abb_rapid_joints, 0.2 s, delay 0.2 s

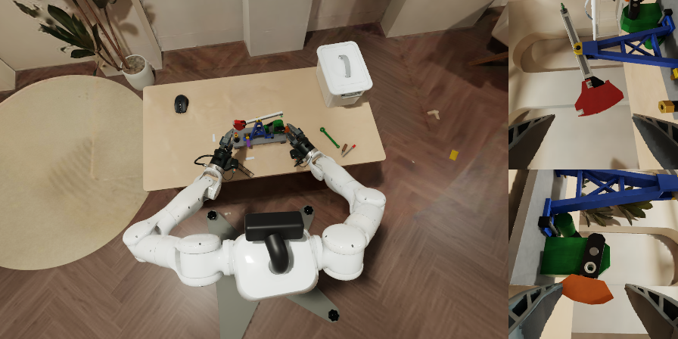R joints -48 -51 8 -58 -30 -8 -39, 583 -138 86, 82 57 -2, 1 1 100, 72. L joints 68 -35 -30 -102 37 19 20, 516 126 184, 91 -42 -2, 0 5 -100, 85. Camera -32 48 1280, 33 -1 -94, -5 -100 0
T_ROB_R: MoveAbsJ [-48.2,-51.1,7.9,-58.4,-29.6,-8.5,-39.3], vmax, fine, tool0;
T_ROB_R: g_MoveTo 72.1;
T_ROB_L: MoveAbsJ [67.9,-35.2,-30.4,-102.2,37.0,18.5,20.3], vmax, fine, tool0;
T_ROB_L: g_MoveTo 84.6;

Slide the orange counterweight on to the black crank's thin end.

T_ROB_R: MoveAbsJ [-50.9,-44.5,7.8,-65.6,-29.5,-6.8,-40.7], vmax, fine, tool0;
T_ROB_R: g_MoveTo 71.9;
T_ROB_L: g_MoveTo 85.4;
